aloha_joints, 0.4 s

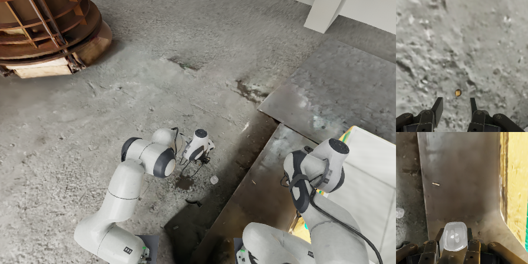R joints -18 -43 -11 -159 -4 116 11, 284 -449 396, 3 6 -100, -59 -80 -6, 34. L joints -22 52 -9 -101 13 151 -24, 543 -21 36, -2 -1 -100, -26 -97 2, 41. Camera -111 -2 1353, 57 0 -82, 2 -100 2
[-0.380, 0.903, -0.163, -1.765, 0.221, 2.629, -0.414, 0.47, -0.322, -0.749, -0.193, -2.778, -0.073, 2.028, 0.198, 0.38]

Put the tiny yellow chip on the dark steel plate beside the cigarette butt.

[-0.406, 0.932, -0.135, -1.740, 0.236, 2.643, -0.436, 0.48, -0.446, -0.647, -0.288, -2.661, -0.186, 2.013, 0.168, 0.00]
